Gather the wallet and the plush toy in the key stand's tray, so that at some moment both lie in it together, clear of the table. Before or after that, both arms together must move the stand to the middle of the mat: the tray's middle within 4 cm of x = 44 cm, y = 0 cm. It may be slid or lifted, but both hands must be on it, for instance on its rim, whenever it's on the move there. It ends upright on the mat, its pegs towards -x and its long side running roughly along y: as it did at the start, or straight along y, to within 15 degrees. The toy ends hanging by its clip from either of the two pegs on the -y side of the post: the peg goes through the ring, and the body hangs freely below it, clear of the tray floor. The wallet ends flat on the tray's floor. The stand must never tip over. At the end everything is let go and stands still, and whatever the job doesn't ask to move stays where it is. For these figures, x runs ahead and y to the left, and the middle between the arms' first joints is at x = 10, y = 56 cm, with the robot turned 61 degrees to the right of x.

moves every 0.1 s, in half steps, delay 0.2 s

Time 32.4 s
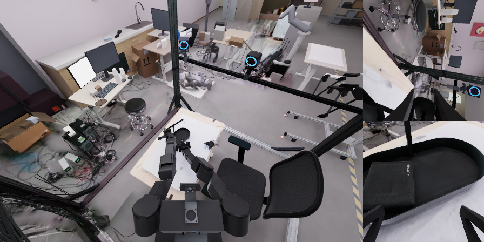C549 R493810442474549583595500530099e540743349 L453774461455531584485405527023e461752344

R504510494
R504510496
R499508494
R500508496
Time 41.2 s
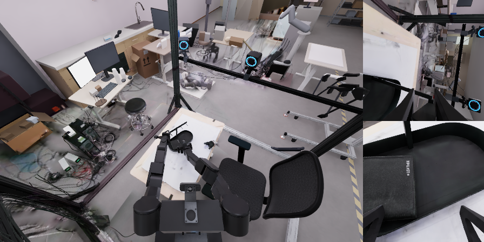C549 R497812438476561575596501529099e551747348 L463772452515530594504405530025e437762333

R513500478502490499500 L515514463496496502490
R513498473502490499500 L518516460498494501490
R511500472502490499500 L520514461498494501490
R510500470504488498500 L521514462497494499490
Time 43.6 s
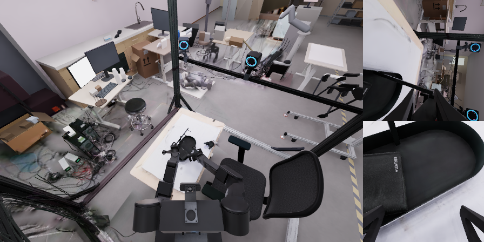C549 R519812417458561567585501553100e589752335 L477772419486530594495405530025e452779308

R472488494500494500500 L505510506497504504518
R472484498502494499500 L495510507
R472480503503494501500 L489508510
R472474507503494501500 L488506511e470492515
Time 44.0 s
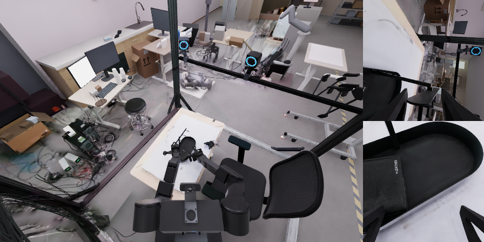C549 R519812417458562566585501552100e589752335 L478773418487530594495405530043e451779308

R472474507503494501500 L487508509e468490516
R473478505504494503500 L487508509499500507500
R473478505505494502500 L492510506
R475480504505494502500 L497514504
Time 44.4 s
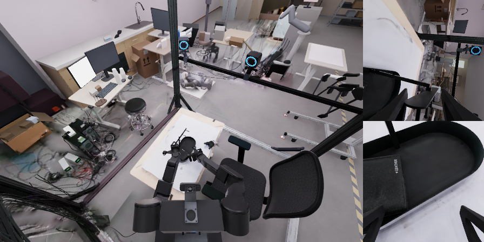C549 R519812417458563565585501553100e589752336 L477772419487530595494405529043e449779309

R475478504505496502500 L496514504
R476480505505496502500 L496508504
R478480505504496503500 L496502504
R482482505
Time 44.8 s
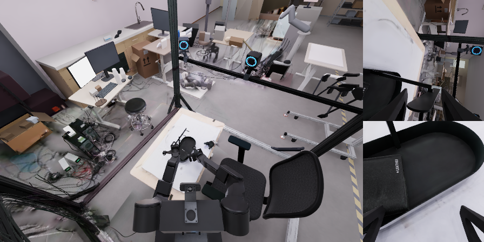C549 R519812417458563566585501553100e589751336 L477774419487531594495405531043e448778310

R482484505
R485490501
R491494500
hold
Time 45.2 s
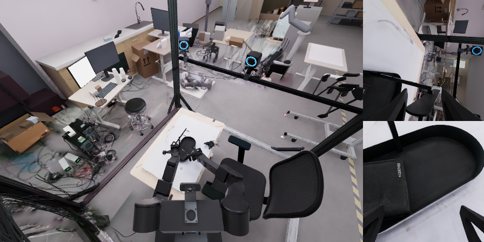C549 R517810417457562566584501554100e589751336 L477774420487531594495405530043e448778310

hold
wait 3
R512488489500502500500 L503494479499502503500
R522476478498504501500 L505486457
R538472474496512502500 L506474445505506506500
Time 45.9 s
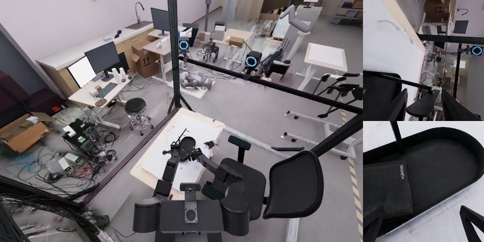C549 R516809417457562566584501554100e590751336 L477774419487532594497405532043e447778309

R556476478494520501500 L507484438504510512500
R552488483488528504489 L500490455506516521500
R547496487485532505489 L496492470506520526500
R545496495485534505487 L492500479505522531500
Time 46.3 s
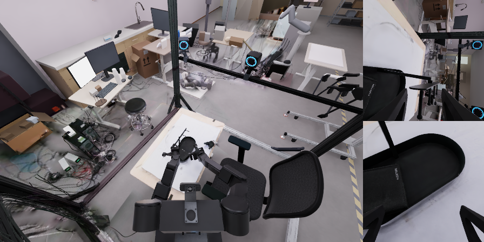C549 R524802415466564569590502543094e595750334 L478770411490528596507405529043e442779306

R549496500485536505493 L494498483506522530500
R547500501486536507489 L495496487506522530500
R547502501485536505493 L497494490507522532500
R542504499483534506490 L497486495509524531500
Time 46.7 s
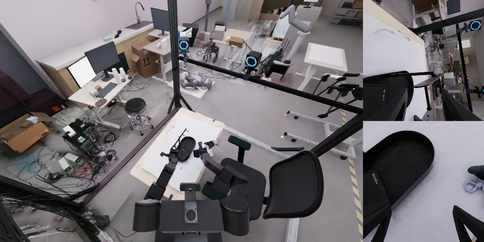C549 R535798417483569570598507517077e596751332 L476771408499524597533408523043e428775307

R534498501486534507494 L497484495509524531500
R539492507488536506490 L494486492509524531500
R540492509486536507493 L500488491506524530500
R546486515487536505489 L498486492507522532500
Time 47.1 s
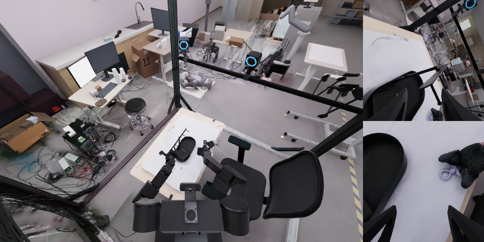C549 R544798417498576565599510491064e594751333 L474771407510522597557418512043e415768310

R552486519488538504493 L501484493508524529500
R554496518486538503490 L500488491508524529500
R550502515486536503493 L495490491507524532500
R547516521488530504492 L500492491506524530500
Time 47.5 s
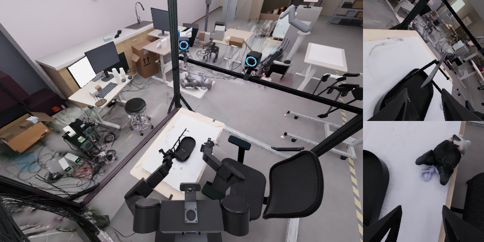C549 R553795419511582556593511466050e592749336 L472770406520521596575434499043e405760313

R541528524490524503500 L499488494508522529500e467464510
R533530512491516500500 L504490494505514518500e484482504
R522530509494510501500 L504496491502512513500
R517530512496506502500 L509494491503514514500
